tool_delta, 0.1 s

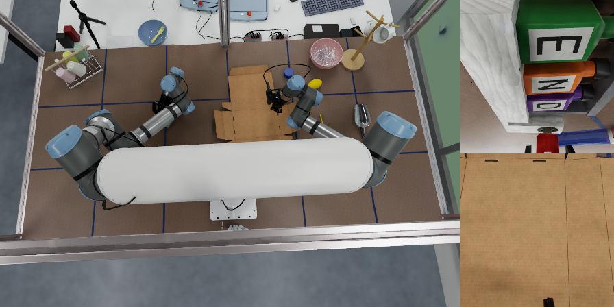R 240 1549 651, -25 97 -3, -11 0 99, 0. L -434 1553 578, -44 59 -68, 85 2 -53, 39. Camera 1628, -1 97 23, 100 1 0

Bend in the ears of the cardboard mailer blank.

R500500500 L478506455500500500499
